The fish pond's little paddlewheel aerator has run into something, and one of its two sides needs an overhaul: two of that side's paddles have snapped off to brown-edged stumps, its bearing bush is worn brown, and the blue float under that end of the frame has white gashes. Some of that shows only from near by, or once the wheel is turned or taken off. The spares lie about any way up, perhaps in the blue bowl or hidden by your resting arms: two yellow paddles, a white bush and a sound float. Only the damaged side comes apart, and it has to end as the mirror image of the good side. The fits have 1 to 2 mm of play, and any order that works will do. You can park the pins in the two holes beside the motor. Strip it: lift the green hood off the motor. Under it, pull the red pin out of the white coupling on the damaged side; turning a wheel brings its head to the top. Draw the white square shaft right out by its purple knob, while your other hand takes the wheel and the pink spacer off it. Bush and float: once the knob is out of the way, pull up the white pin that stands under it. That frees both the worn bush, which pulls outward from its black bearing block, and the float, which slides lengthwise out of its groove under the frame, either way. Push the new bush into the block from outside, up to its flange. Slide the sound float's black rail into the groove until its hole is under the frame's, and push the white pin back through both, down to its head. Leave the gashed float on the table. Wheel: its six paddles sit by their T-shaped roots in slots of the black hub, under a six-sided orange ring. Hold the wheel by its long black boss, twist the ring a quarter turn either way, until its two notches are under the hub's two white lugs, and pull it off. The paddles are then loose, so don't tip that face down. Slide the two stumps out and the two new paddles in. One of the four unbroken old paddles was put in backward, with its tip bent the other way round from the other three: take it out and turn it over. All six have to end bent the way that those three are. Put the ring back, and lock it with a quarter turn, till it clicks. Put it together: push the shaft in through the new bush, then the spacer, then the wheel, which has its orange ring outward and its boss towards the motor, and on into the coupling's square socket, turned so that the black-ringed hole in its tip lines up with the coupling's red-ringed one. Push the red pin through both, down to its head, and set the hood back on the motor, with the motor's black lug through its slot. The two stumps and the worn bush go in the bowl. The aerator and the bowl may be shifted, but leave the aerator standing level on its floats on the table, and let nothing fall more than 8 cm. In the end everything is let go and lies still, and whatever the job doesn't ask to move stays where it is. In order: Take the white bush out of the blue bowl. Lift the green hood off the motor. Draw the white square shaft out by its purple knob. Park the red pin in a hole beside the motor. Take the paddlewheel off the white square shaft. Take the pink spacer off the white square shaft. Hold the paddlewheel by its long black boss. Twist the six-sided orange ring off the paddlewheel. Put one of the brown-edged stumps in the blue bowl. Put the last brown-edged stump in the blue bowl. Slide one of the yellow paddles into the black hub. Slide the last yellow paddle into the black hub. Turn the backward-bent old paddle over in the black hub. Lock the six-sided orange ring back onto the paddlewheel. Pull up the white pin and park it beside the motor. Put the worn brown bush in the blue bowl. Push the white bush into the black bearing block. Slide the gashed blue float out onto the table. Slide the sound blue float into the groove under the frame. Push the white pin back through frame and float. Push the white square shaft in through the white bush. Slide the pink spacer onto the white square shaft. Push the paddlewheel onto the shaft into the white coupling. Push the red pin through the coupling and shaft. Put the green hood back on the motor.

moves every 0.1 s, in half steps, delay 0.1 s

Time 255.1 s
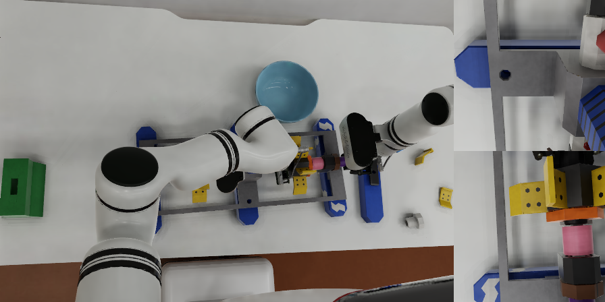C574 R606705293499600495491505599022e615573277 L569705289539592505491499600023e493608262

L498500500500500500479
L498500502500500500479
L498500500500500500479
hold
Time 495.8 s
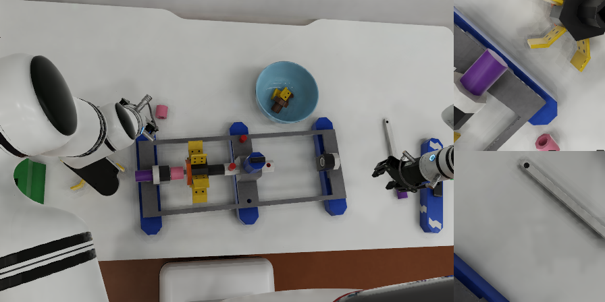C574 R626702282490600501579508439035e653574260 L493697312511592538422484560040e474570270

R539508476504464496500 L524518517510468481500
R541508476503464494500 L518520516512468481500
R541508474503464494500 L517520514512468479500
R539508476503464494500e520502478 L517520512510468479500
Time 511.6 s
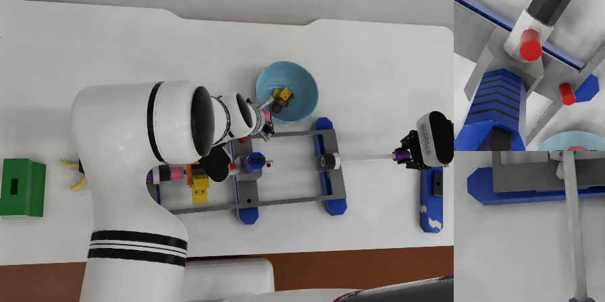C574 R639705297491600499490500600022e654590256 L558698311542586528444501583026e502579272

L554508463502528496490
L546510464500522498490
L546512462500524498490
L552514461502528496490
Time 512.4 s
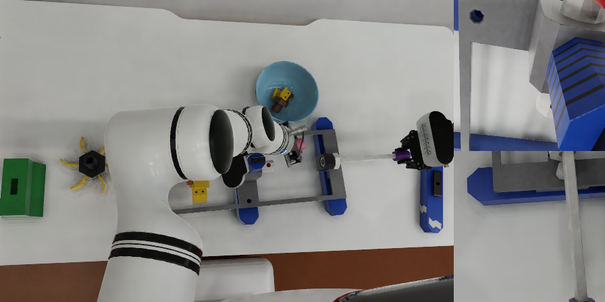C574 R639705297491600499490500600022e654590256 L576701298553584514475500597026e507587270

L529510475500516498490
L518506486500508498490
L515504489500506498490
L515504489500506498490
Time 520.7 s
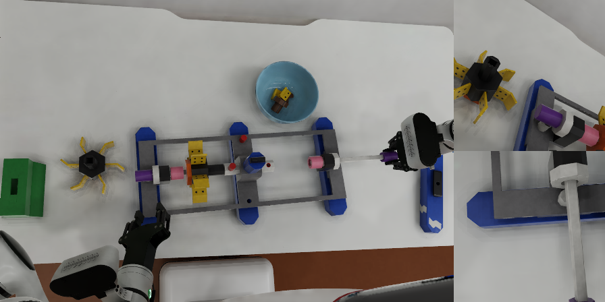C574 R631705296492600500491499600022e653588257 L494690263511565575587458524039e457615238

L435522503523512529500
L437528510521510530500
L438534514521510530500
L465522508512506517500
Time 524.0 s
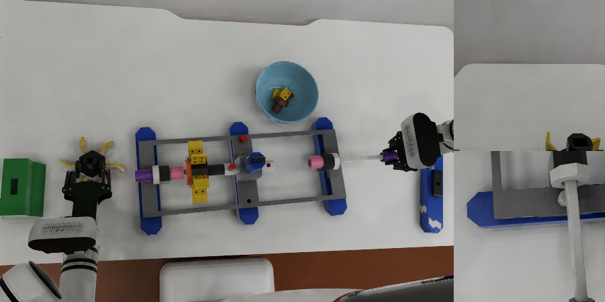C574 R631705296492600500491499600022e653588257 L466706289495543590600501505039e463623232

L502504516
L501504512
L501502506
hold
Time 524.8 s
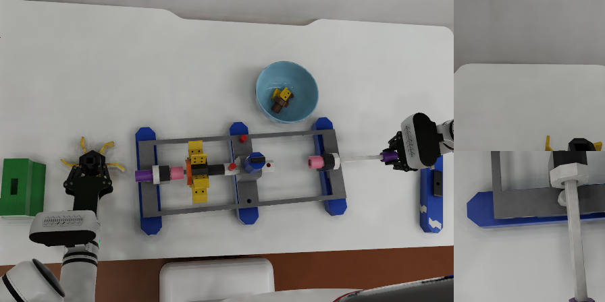C574 R631705296492600500491499600022e653588257 L467707291496542590600500504022e463622233

L500500500500500500479
L500500500500500500479
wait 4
L500466502
L502434504
L512420541495496487490
L527426569490492477490
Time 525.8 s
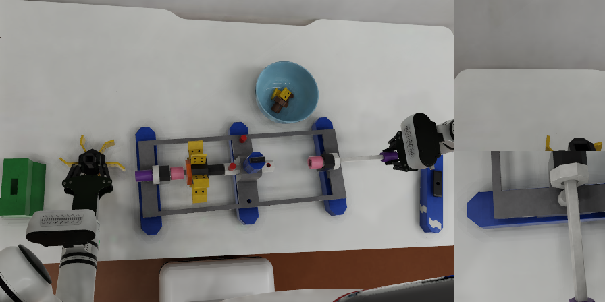C574 R631705296492600500491499600022e653588257 L468700291497545589600498505022e460617238

L532436578490492477490
L529454567490494481490
L528460563490494483490
L520470542495496487490
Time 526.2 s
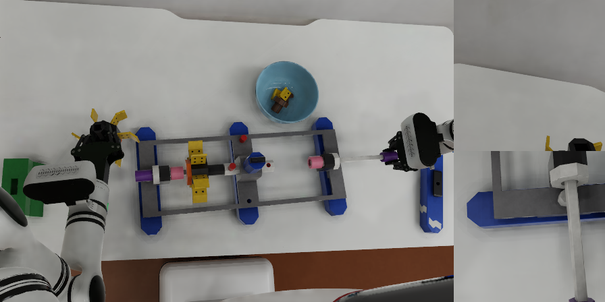C574 R631705296492600500491499600022e653588257 L474690304499552585598483511022e458601253

L526472539493494485490
L538474540486490480490
L543464547490492483490
L546468537488490481490
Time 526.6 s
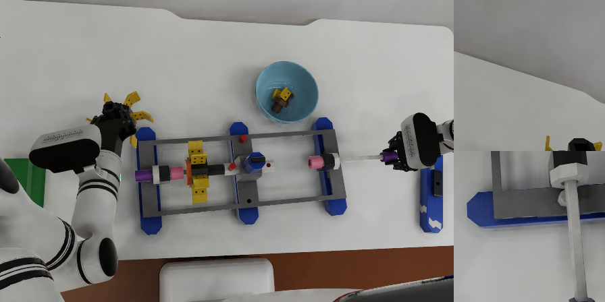C574 R631705296492600500491499600022e653588257 L480685312501559581595473519022e459590259

L555472532484486478490
L546474527489490485490
L548476521488488483490
L557480516482484478490
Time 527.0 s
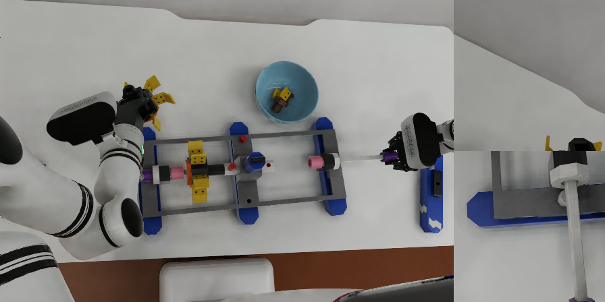C574 R631705296492600500491499600022e653588257 L489681317502567574588464530022e463580264

L552478519489490485490
L549482513489488487490
L559484508482484480490e529462513
L555482512489492485490
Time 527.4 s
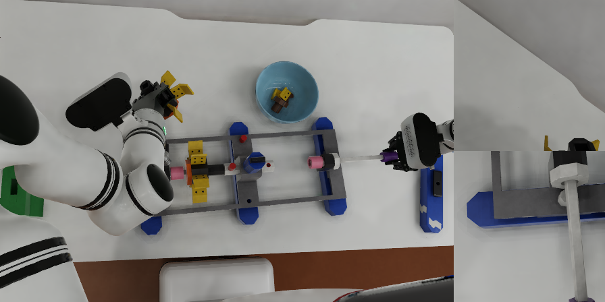C574 R631705296492600500491499600022e653588257 L499678319503575566579458544022e468572267

L549482511489488487490
L558488502482482482490
L558484506487490485490
L552486505487488487490
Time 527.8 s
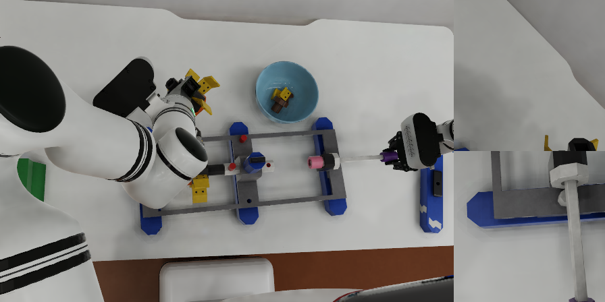C574 R631705296492600500491499600022e653588257 L510676320506581558569454557022e474565269

L562488502482482482490
L557486508489490485490
L554486505489488485490
L562490500482482482490
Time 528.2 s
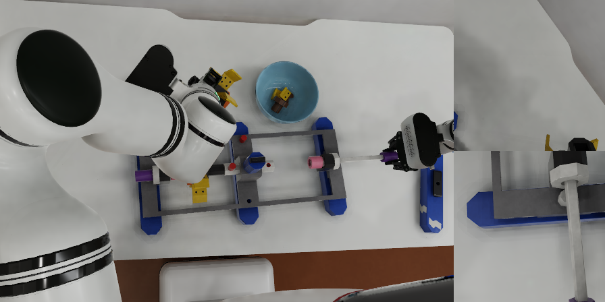C574 R631705296492600500491499600022e653588257 L520674320509586550557454568022e481561271

L558488504487490485490
L556486504489488485490
L563490496482482482490
L554490500487488487490
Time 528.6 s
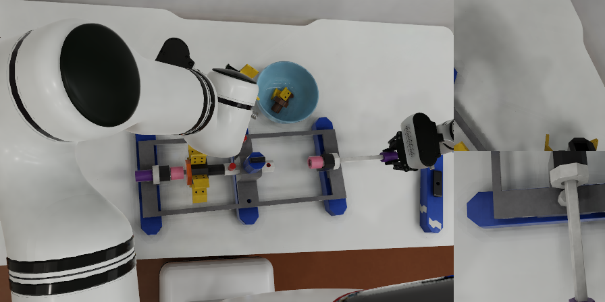C574 R631705296492600500491499600022e653588257 L531672319514590541544458579022e487558271

L553492497487486487490
L562496488480480484490e508524505
L549494493487486487490e502522504
L540504484485484488490
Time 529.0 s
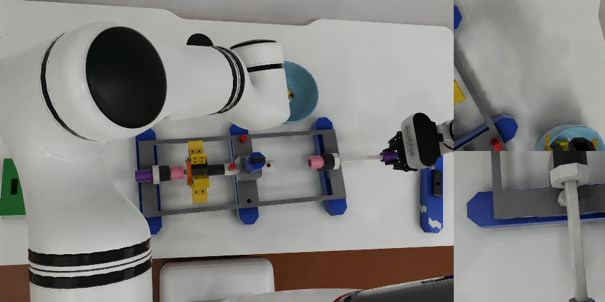C574 R631705296492600500491499600022e653588257 L543670318520592533531462587022e490559272

L551506475479480486490
L546502481485486486490
L537510474485488490490
L544514460479482490490
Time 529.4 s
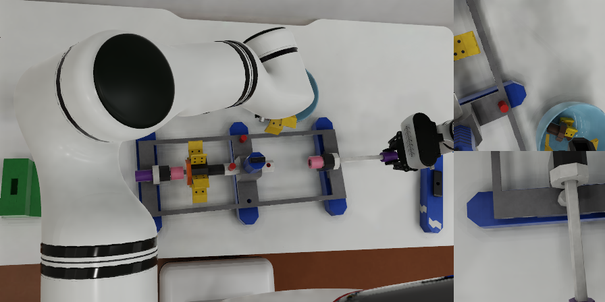C574 R631705296492600500491499600022e653588257 L551671314524594525518471594022e492563272

L544510464483486490490
L532516459485488492490
L533520449483486494490
L539524438481486494490
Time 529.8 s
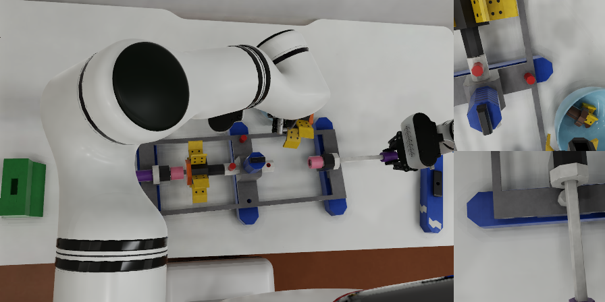C574 R631705296492600500491499600022e653588257 L560674305528595515504484599022e495567273

L537526437483486494490
L535528437483486494490e508530501
L533532435483488494490e508536501
L518522458488494497490
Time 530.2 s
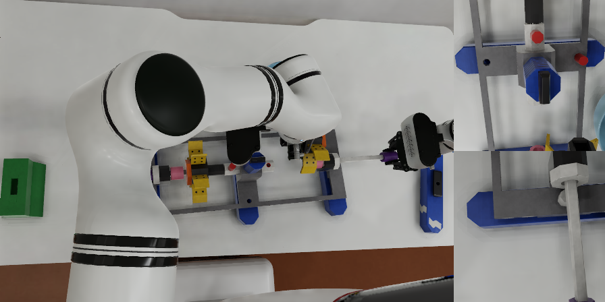C574 R631705296492600500491499600022e653588257 L566679294531595507493495600022e498571273

L510532477494498497490
L507542491
L503546490
L505526494
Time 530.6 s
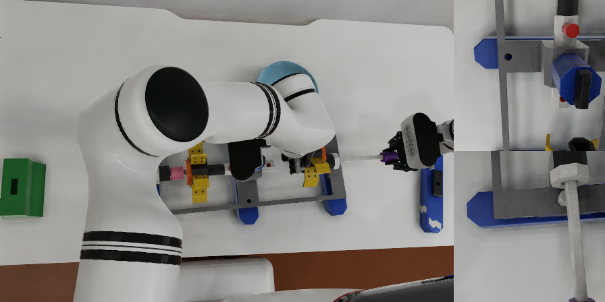C574 R631705296492600500491499600022e653588257 L568686290532595504491499600022e499576273

L502522496
L502524500
L500524498
L502518498
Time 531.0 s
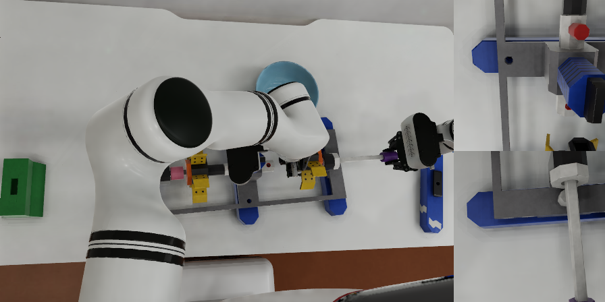C574 R631705296492600500491499600022e653588257 L568690289532595504491499600022e500580272

L500516500
L500516500
L500516500
L502516498
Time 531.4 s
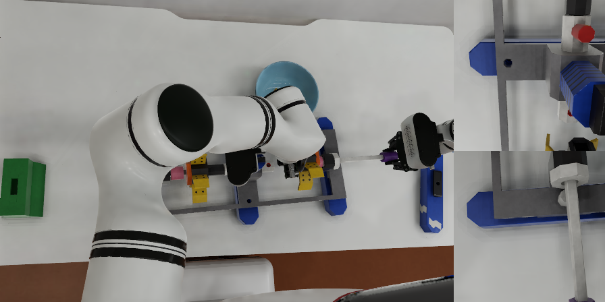C574 R631705296492600500491499600022e653588257 L568694289532595504491499600022e501583272

L502510500
L502506498
L500502500
hold
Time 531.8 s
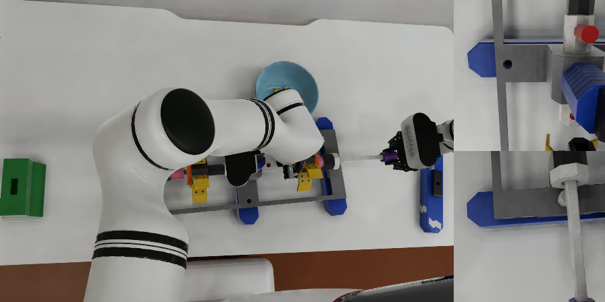C574 R631705296492600500491499600022e653588257 L568695289532595504491499600022e502585271

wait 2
L500506500498500500490
L500512500
L500516498
L502516496
L504510496
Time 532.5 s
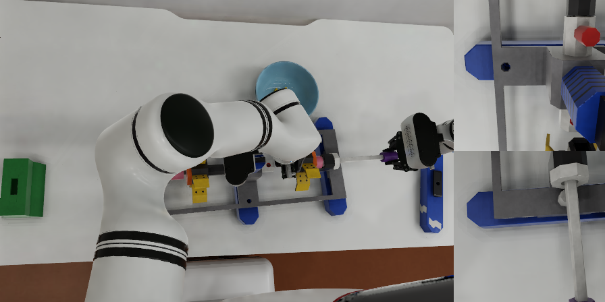C574 R631705296492600500491499600022e653588257 L568698290532595503491499600022e502587271

L506504497
L506500499
L506500499
L504510498
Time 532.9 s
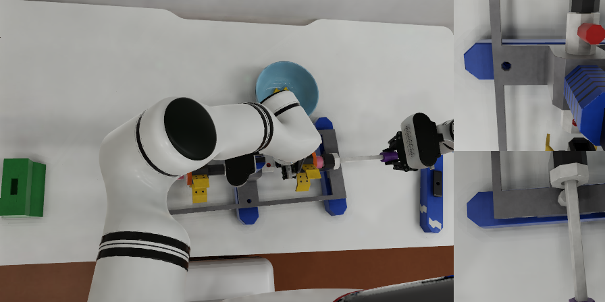C574 R631705296492600500491499600022e653588257 L568699289532595503491500600022e503588270

L504518498
L502514496
L502512496499498494490
L502512498499498490490
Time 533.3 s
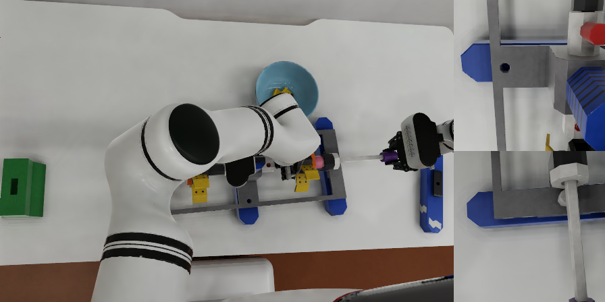C574 R631705296492600500491499600022e653588257 L569701289533594503491500600022e503590270

L498512498499498490490
L498510500501498490490
L498512500501500490490
L498510500501500492490
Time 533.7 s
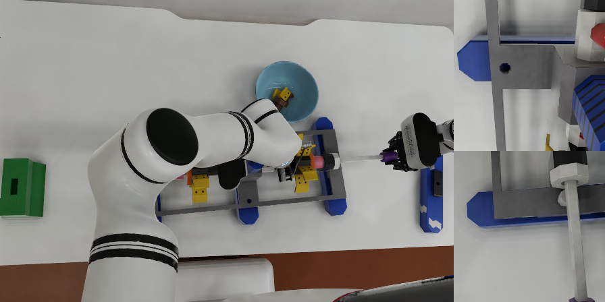C574 R631705296492600500491499600022e653588257 L569704289539592504491500600022e499593269

L498504502
L500500502
hold
hold
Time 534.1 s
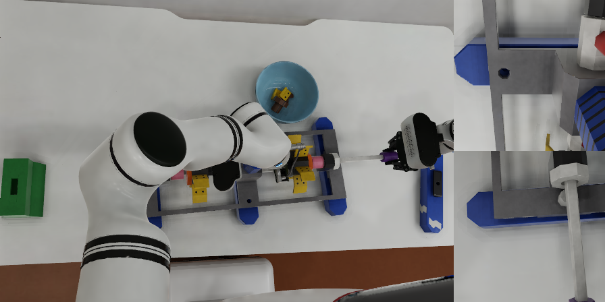C574 R631705296492600500491499600022e653588257 L568705289542591504490500600022e496595268

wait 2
L500500500
R494498499
R486498499
R480496500500500498490
R478496500
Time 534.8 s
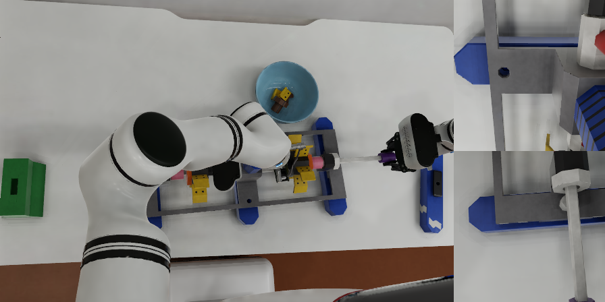C574 R630705296492600500491500600022e653588258 L568705289542591504490500600022e496595268

R462498500
R450500499
R446498498
R454498499
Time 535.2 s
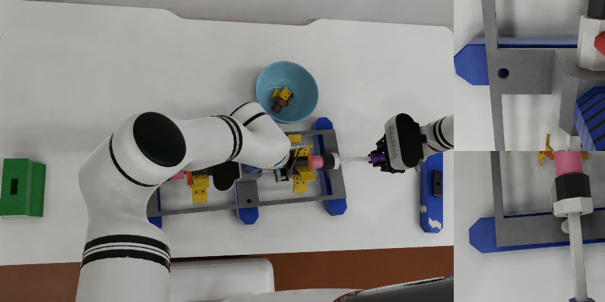C574 R622704295493600500492500600022e650587260 L568705289542591504490500599022e496595268

R464500500
R478500502
R482500500
R484500500
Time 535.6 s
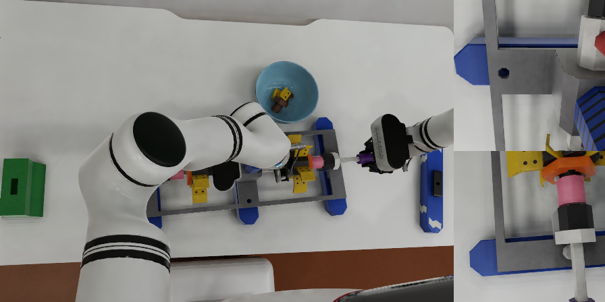C574 R616704295493600500491500600022e648587262 L568705289542591504490500600022e496595268

R480498500
R482498500
R482500500
R484500500
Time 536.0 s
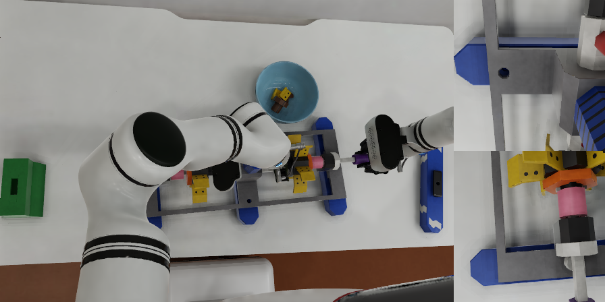C574 R613704294493600500491500600022e647587263 L568705289542591504490500599022e496595268

R484500500
R490500501
R494500501
hold
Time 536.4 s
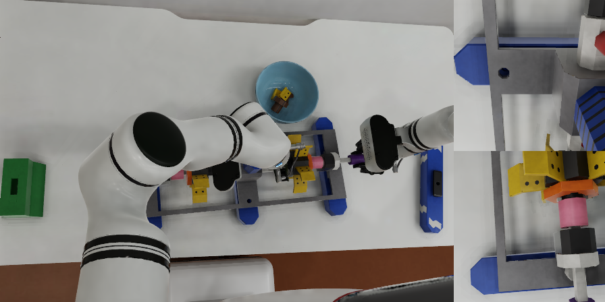C574 R611704294493600500491500600022e646587264 L568705289542591504490500599022e496595268

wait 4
L500500498498500498490
hold
R494500499502498498490
R488500501
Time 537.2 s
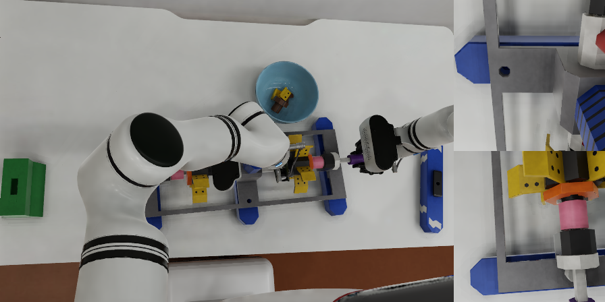C574 R611704294493600500491499600022e645587264 L569704289542590504490501600022e496596268

R484498500
R482500498
R482500498
R482500498
